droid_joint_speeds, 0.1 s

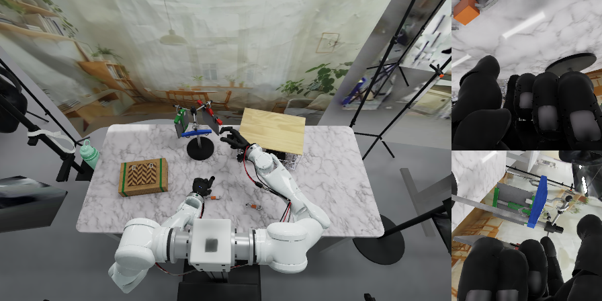R joints -61 -55 47 -91 27 0 5, 528 -8 318, 1 93 36, -93 -12 34, 41, tips -6 -119 195, 14 -159 195, 11 -119 113, 15 -111 103, 21 -115 96. L joints 105 -64 -55 -113 90 19 -14, 372 57 82, 24 -34 -91, 97 8 23, 25, tips -27 139 199, -20 162 200, -11 118 119, -7 115 105, 2 117 92. Camera -141 -50 1289, 52 2 -85, 2 -100 -1

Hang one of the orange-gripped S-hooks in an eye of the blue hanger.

[0.00, 0.00, 0.00, 0.00, 0.00, 0.00, 0.00, 0.56, 0.000, 0.000, 0.000, 0.000, 0.000, 0.000, 0.000, 0.000, 0.000, 0.000, 0.000, 0.000, 0.000, 0.000, 0.000, -0.05, -0.07, 0.05, -0.04, -0.02, -0.04, -0.41, 0.70, 0.000, 0.000, 0.000, 0.000, 0.000, 0.000, 0.000, 0.000, 0.000, 0.000, 0.000, 0.000, 0.000, 0.000, 0.000]
